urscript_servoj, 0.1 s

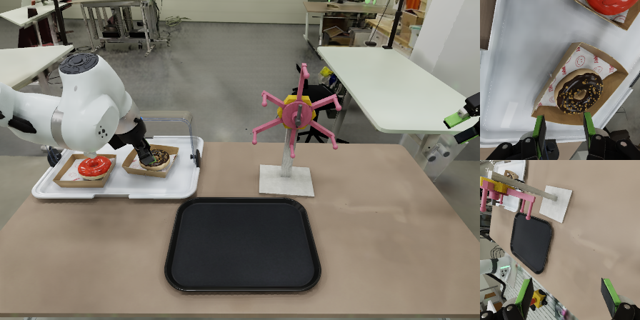R joints 2 -13 -28 -123 37 95 -46, 461 -465 256, 10 68 -72, 27 -72 -64, 87. L joints -23 0 10 -135 -1 163 -128, 594 264 93, 43 -8 -90, 82 47 34, 52. Camera -56 14 581, 79 -2 -62, -1 -100 2
servoj([0.0301, -0.2273, -0.4912, -2.1454, 0.6511, 1.6633, -0.8074]) # right
rq_move(0) # right
servoj([-0.3982, 0.0056, 0.1751, -2.3566, -0.0137, 2.8489, -2.2298]) # left
rq_move(104) # left

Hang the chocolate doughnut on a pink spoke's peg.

servoj([-0.3990, 0.0492, 0.1735, -2.3389, -0.0358, 2.8738, -2.2145]) # left
rq_move(105) # left
